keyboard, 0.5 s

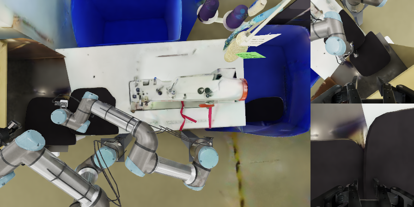R -581 1390 -46, -25 97 1, 97 25 -5, 35. L -628 942 -105, -13 99 11, -64 0 -77, 45. Camera 1459, 0 100 2, 100 0 0

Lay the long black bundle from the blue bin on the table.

R> d57 r94 w2 e2 L> x1
